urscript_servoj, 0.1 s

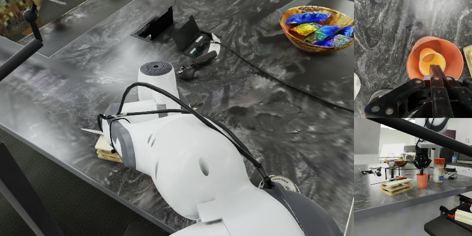R joints 27 -29 13 -155 7 127 48, 285 234 91, 0 0 -100, 26 97 0, 0. Camera -195 -1 856, 63 24 -74, 37 -93 1
servoj([0.4629, -0.5072, 0.2280, -2.7061, 0.1302, 2.2112, 0.8354])
rq_move(255)

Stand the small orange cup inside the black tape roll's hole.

servoj([0.4650, -0.4861, 0.2321, -2.7295, 0.1355, 2.2585, 0.8357])
